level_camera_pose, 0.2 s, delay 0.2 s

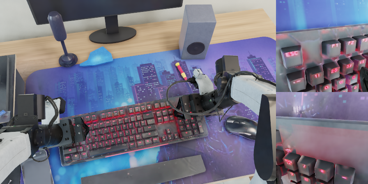R 164 705 413, -44 87 22, 88 37 31, 98. L -200 702 337, 28 84 47, 94 -35 6, 98. Camera 751, 0 82 57, 100 0 0
R541676353456587522588537531098 L450675334528584547594465506098

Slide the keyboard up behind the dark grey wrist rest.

R539671338440577521578551537098 L466669326542577548589456492098
